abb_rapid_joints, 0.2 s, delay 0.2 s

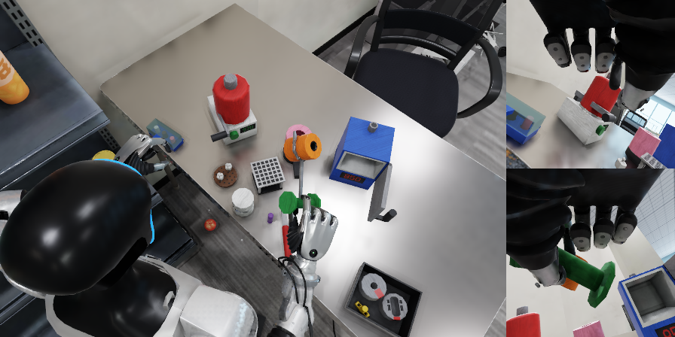R joints 12 -15 -15 -14 -48 -27 -35, 255 -207 157, 74 64 -21, -54 37 -76, 20, tips 13 -87 136, 13 -121 134, 15 -88 86, 26 -92 78, 38 -100 70. L joints -16 86 -35 -40 -11 16 46, 287 100 140, 32 -79 -52, 91 12 39, 20, tips 7 87 129, 6 123 129, 11 95 81, 26 99 78, 41 102 69. Camera 1 -184 781, 43 13 -89, 28 -96 0
T_ROB_R: MoveAbsJ [12.2,-15.4,-15.3,-13.9,-48.2,-27.4,-34.6], vmax, fine, tool0;
T_ROB_R: g_MoveTo 19.8;
T_ROB_R: Set_thumb [13.1,-87.1,135.7];
T_ROB_R: Set_index [12.8,-121.1,134.2];
T_ROB_R: Set_middle [14.9,-87.8,85.6];
T_ROB_R: Set_ring [26.3,-92.4,77.9];
T_ROB_R: Set_little [38.0,-100.1,69.8];
T_ROB_L: MoveAbsJ [-16.3,86.4,-34.8,-40.1,-11.4,15.7,46.4], vmax, fine, tool0;
T_ROB_L: g_MoveTo 19.5;
T_ROB_L: Set_thumb [6.6,87.0,129.2];
T_ROB_L: Set_index [6.3,122.9,128.8];
T_ROB_L: Set_middle [11.1,95.0,81.1];
T_ROB_L: Set_ring [26.1,99.1,77.7];
T_ROB_L: Set_little [40.5,102.4,68.6];

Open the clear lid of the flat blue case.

T_ROB_R: MoveAbsJ [12.3,-17.8,-14.2,-13.4,-69.4,-25.0,-40.7], vmax, fine, tool0;
T_ROB_R: g_MoveTo 0.0;
T_ROB_R: Set_thumb [12.9,-86.4,135.9];
T_ROB_R: Set_little [38.0,-100.1,69.7];
T_ROB_L: g_MoveTo 21.3;
T_ROB_L: Set_thumb [6.7,87.7,129.0];
T_ROB_L: Set_index [6.5,122.2,128.5];
